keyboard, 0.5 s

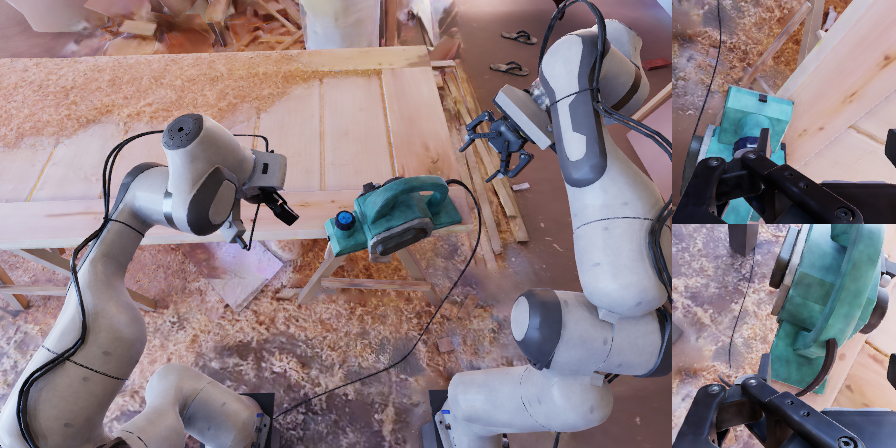R 297 662 575, -54 83 -15, -54 -20 81, 88. L -130 704 503, 30 92 26, -59 -4 81, 88. Camera 1685, -2 84 54, 100 2 0

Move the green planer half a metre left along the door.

R> a31 f1 w16 k8 e7 j6 L> d44 f5 w12 k1 e9 j1
